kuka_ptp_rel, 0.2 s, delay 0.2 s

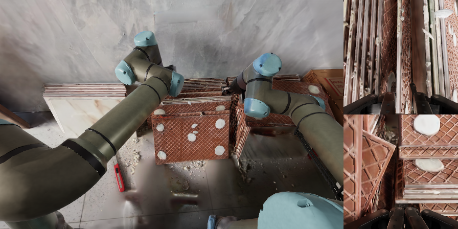R joints 75 -85 108 -134 -85 -14, 610 -308 240, 37 1 -93, -2 100 0, 0. L joints 58 -64 77 -105 -103 -123, 614 15 222, -9 -21 -97, -100 -2 10, 21. Camera 126 26 858, 52 -6 -85, -6 -100 3

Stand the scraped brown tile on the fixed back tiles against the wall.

R: GRIP(0.0)
L: PTP_REL {A1 -0.79, A2 0.83, A3 -1.26, A4 0.50, A5 -0.05, A6 -0.83}
